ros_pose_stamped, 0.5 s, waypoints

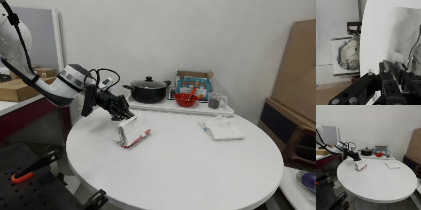R 516 116 90, 13 -94 -33, -8 32 -94, 9. Camera 58 -349 387, 76 56 -34, 61 -79 6
pose: {position: {x: 0.5158, y: 0.1161, z: 0.0902}, orientation: {x: -0.070, y: 0.812, z: -0.578, w: 0.030}}
gripper: {position: 0.0093}

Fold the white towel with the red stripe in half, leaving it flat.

pose: {position: {x: 0.5136, y: 0.1798, z: 0.0676}, orientation: {x: -0.075, y: 0.773, z: -0.627, w: 0.060}}
gripper: {position: 0.0000}
